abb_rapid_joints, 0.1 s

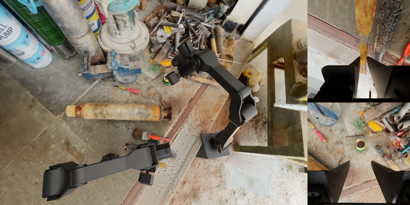R joints 23 111 106 -65 -1 -2, 406 -126 168, 31 15 -94, 43 -90 0, 54. L joints -86 72 47 -58 16 -156, -33 88 81, -27 -13 -95, 91 -36 -21, 14. Camera 37 90 766, 35 -8 -93, -15 -99 3
T_ROB_R: MoveAbsJ [23.5,110.6,106.4,-65.4,-0.8,-2.1], vmax, fine, tool0;
T_ROB_R: g_MoveTo 54.4;
T_ROB_L: MoveAbsJ [-85.5,72.5,47.3,-58.5,16.3,-156.1], vmax, fine, tool0;
T_ROB_L: g_MoveTo 13.8;

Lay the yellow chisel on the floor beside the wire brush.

T_ROB_R: g_MoveTo 55.4;
T_ROB_L: MoveAbsJ [-88.1,70.9,45.2,-57.2,16.5,-158.8], vmax, fine, tool0;
T_ROB_L: g_MoveTo 0.0;
